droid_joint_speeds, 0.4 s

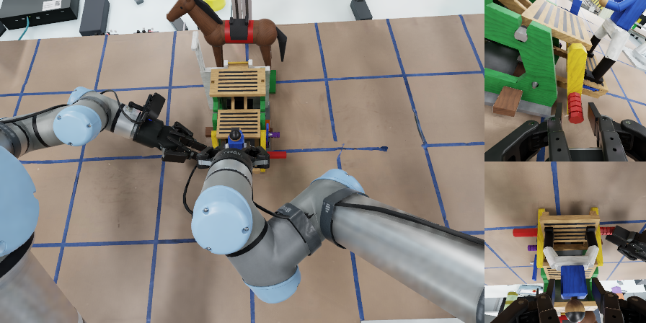R joints 129 -75 119 -172 -117 212, 477 20 188, 70 -2 -71, 4 100 1, 49. L joints -80 -123 -103 -85 37 109, 528 120 62, -24 -86 -45, -91 4 42, 34. Camera 175 -20 791, 40 4 -91, -2 -100 -5

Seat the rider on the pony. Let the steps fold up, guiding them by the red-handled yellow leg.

[-0.01, 0.02, 0.00, -0.02, 0.01, -0.01, 0.44, -0.01, 0.00, -0.01, 0.02, -0.01, -0.01, 0.61]
